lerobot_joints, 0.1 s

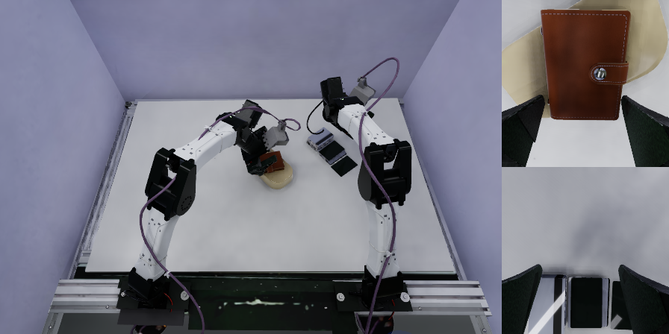R joints 10 132 114 -41 43 48, 550 -306 103, 50 -61 -62, -77 -64 0, 86. L joints -30 131 111 -48 22 42, 421 9 57, 12 -50 -86, -97 -23 0, 85. Camera -124 9 885, 53 3 -84, 1 -100 -2
{"right_j1.pos": 9.6, "right_j2.pos": 131.8, "right_j3.pos": 114.5, "right_j4.pos": -40.9, "right_j5.pos": 43.4, "right_j6.pos": 47.6, "right_grip.pos": 100, "left_j1.pos": -30.2, "left_j2.pos": 131.3, "left_j3.pos": 111.5, "left_j4.pos": -47.6, "left_j5.pos": 21.8, "left_j6.pos": 41.7, "left_grip.pos": 99}

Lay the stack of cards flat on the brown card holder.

{"right_j1.pos": 9.6, "right_j2.pos": 131.8, "right_j3.pos": 114.5, "right_j4.pos": -40.9, "right_j5.pos": 43.4, "right_j6.pos": 47.6, "right_grip.pos": 100, "left_j1.pos": -30.1, "left_j2.pos": 130.6, "left_j3.pos": 113.6, "left_j4.pos": -50.7, "left_j5.pos": 22.8, "left_j6.pos": 42.1, "left_grip.pos": 100}
